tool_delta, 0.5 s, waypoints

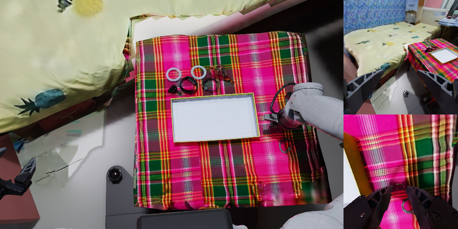R 363 1144 275, 0 100 0, 99 0 -10, 35. L -401 908 140, 27 57 78, 95 -3 -31, 79. Camera 1169, 0 96 27, 100 0 0

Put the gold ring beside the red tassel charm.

R499500515500500500501
